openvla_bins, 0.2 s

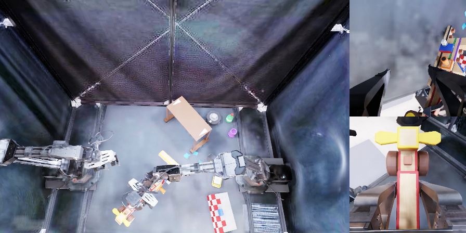R -190 406 987, -54 78 33, -75 -62 24, 31. L -296 235 1051, 39 40 83, 90 -33 -27, 57. Camera 1245, 3 -42 -91

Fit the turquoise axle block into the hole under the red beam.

139 151 147 147 137 113 74 128 128 128 128 128 128 240
